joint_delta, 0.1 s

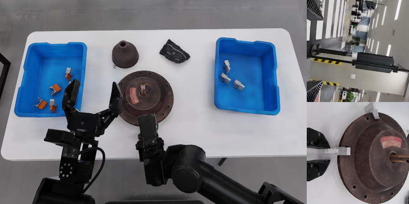R joints -13 -19 57 -105 -66 34 -66, 355 23 33, 56 9 -82, 16 -99 -1, 21. L joints 28 5 -9 -126 8 -6 1, 448 152 315, 98 -15 13, -16 -97 15, 104. Camera 147 5 864, 38 -1 -93, -1 -100 0

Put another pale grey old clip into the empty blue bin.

R460410502460480554594501
